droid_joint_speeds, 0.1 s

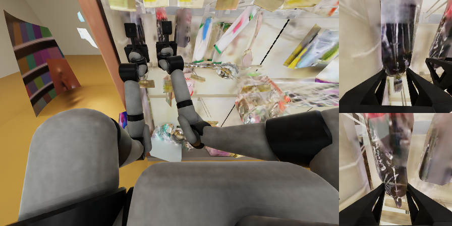R joints -17 -34 -21 -100 -20 37 8, 698 88 177, 98 19 10, 19 -98 0, 44. L joints -14 -2 6 -135 2 52 -2, 648 206 174, 99 0 11, 0 -100 0, 43. Torso joints 548. Base. Camera 65 61 289, 70 0 -71, -1 -100 0

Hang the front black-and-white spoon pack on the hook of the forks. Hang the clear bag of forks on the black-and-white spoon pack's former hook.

[-0.12, -0.10, 0.13, 0.29, -0.02, -0.17, 0.00, 0.56, 0.01, 0.02, 0.00, 0.00, 0.01, 0.00, 0.00, 0.57, 0.000, 0.000, 0.000, 0.00]
